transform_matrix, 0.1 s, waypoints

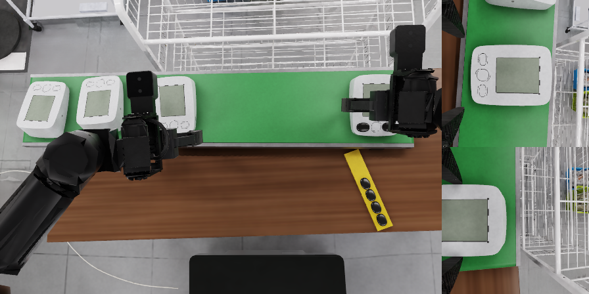R 548 -249 94, 31 -1 -95, -4 -100 0, 97. L 494 189 106, 31 1 -95, 2 -100 0, 97. Camera 309 -12 905, 19 11 -98, -2 -99 -12
right matrix: 0.950 -0.045 0.308 0.548 -0.043 -0.999 -0.013 -0.249 0.309 -0.001 -0.951 0.094; gripper: 0.097
left matrix: 0.951 0.016 0.308 0.494 0.015 -1.000 0.006 0.189 0.308 -0.001 -0.951 0.106; gripper: 0.097

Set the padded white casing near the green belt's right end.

right matrix: 0.950 -0.048 0.308 0.548 -0.044 -0.999 -0.020 -0.249 0.309 0.005 -0.951 0.109; gripper: 0.098
left matrix: 0.951 0.009 0.310 0.504 0.009 -1.000 0.004 0.184 0.310 -0.001 -0.951 0.086; gripper: 0.098
